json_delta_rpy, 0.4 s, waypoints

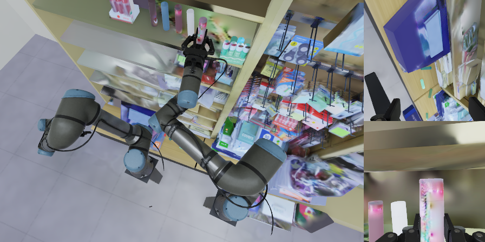R 546 163 1268, 96 20 17, 21 -98 0, 31. L 100 740 586, 48 -42 -77, 81 -12 57, 88. Camera -68 -25 1875, 34 15 -93, 41 -91 0

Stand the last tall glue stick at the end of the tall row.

{"right": {"position": {"x": 42.3, "y": 6.3, "z": -13.1}, "rotation": {"roll": 0.1, "pitch": 0.0, "yaw": -0.1}, "grip": 0.00}, "left": {"position": {"x": 0.2, "y": 0.1, "z": 0.0}}}
